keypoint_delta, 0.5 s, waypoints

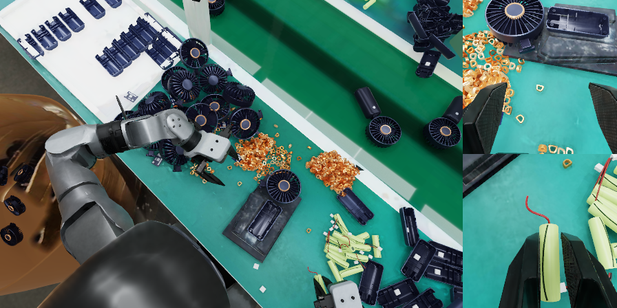R 192 654 -68, -19 72 67, 97 4 23, 15. L -5 608 170, 66 65 -37, -48 -2 -88, 64. Camera 708, 0 95 33, 100 0 0

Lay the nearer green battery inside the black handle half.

R377499600606496519576497488 L500500500498500496502500504
